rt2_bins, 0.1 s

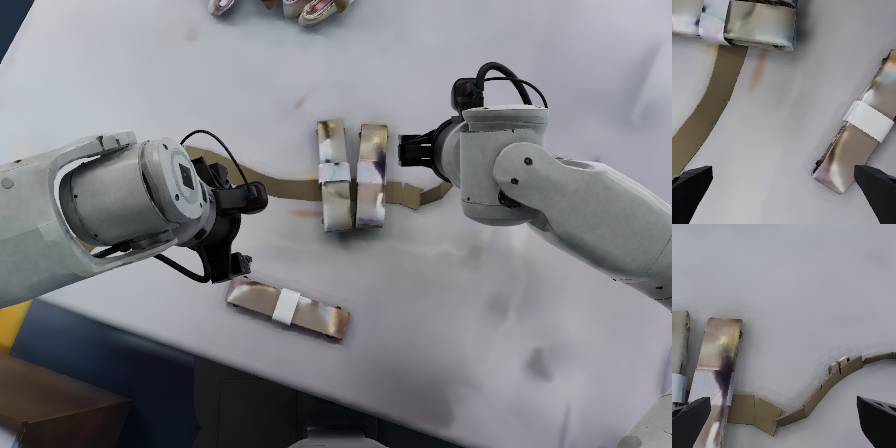R 423 -148 188, 44 2 -90, 3 -100 -1, 80. L 314 133 184, 10 -20 -98, -97 -24 -5, 80. Camera 149 3 869, 24 -1 -97, 0 -100 0

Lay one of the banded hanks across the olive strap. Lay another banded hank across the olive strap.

0 126 136 125 127 136 125 0 120 123 126 134 129 116 0
